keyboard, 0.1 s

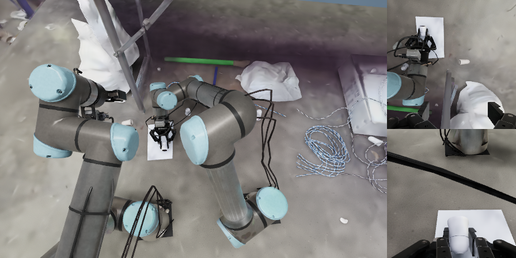R -174 976 422, 3 77 -64, -100 0 -5, 31. L -312 579 429, -6 87 50, -100 -1 -10, 88. Camera 1007, -2 88 47, 100 2 0

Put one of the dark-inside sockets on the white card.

R> x30
